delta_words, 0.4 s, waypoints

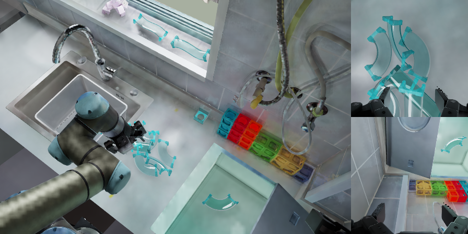R 316 527 40, 30 87 38, -82 3 57, 88. L -153 868 355, 22 97 4, -83 21 -51, 71. Camera 1156, 0 88 47, 100 0 0

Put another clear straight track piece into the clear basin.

L right 7 down 30 away 1 tipaway 0 open 1
